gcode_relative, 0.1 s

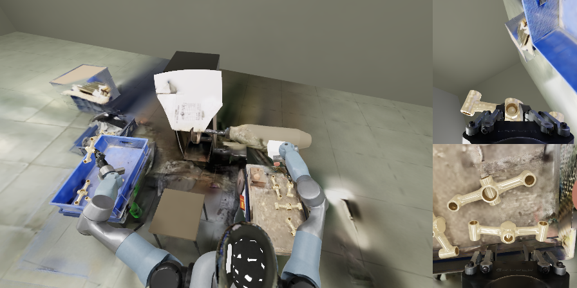R 662 -409 583, -4 -37 -93, 99 -12 1, 45. L 598 885 751, 67 74 -1, -37 32 -87, 24. Camera -49 73 1656, 67 4 -74, 10 -99 3

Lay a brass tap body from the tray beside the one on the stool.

T1 G91 G1 X0.0 Y0.0 Z0.0 A0.0 B0.0 C0.0 S43.8
T2 G91 G1 X15.7 Y-23.5 Z9.8 A4.4 B0.9 C-4.5 S0.0
